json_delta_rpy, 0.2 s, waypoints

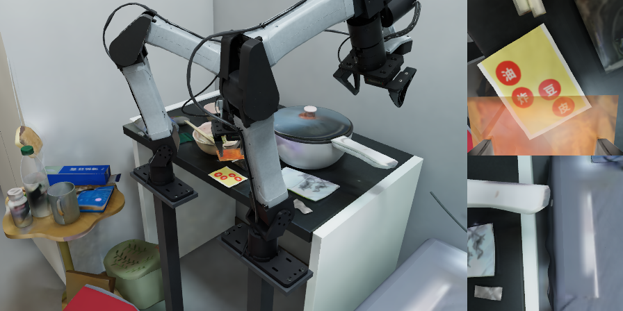R 272 -239 318, 48 -2 -88, 0 -100 2, 98. L 159 89 90, 8 16 -99, 87 -50 -1, 55. Camera -496 -650 628, 58 65 -49, 74 -67 0

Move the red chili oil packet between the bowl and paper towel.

{"right": {"position": {"x": 0.1, "y": 0.0, "z": 0.1}}, "left": {"position": {"x": 2.7, "y": -10.1, "z": 11.4}, "rotation": {"roll": -0.4, "pitch": -0.4, "yaw": 1.4}, "grip": 0.51}}
